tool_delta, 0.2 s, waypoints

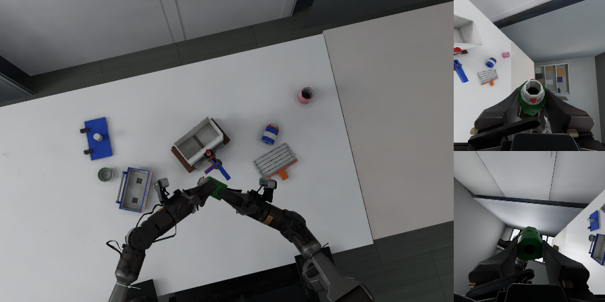R -16 1137 60, -86 -30 41, -23 95 21, 45. L -52 1125 75, 76 26 60, 32 -95 1, 45. Camera 1499, 0 99 15, 100 0 0

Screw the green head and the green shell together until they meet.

R501501496500500499455 L500500500500500500489
